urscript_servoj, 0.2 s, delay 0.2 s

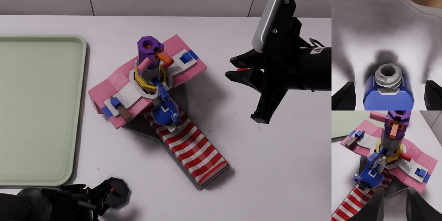R joints 14 82 -64 45 49 -83, 324 -106 279, 37 68 -64, 92 -35 17, 18. L joints -56 97 -26 22 29 55, 133 173 21, 11 14 -98, -77 64 1, 59. Camera -28 -8 864, 43 2 -90, 2 -100 -1
servoj([0.2361, 1.4324, -1.1201, 0.7924, 0.8534, -1.4457]) # right
rq_move(208) # right
servoj([-0.9738, 1.6870, -0.4610, 0.3788, 0.5042, 0.9533]) # left
rq_move(104) # left

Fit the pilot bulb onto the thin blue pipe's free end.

servoj([-0.9675, 1.6995, -0.4603, 0.4078, 0.4921, 0.9192]) # left
rq_move(99) # left
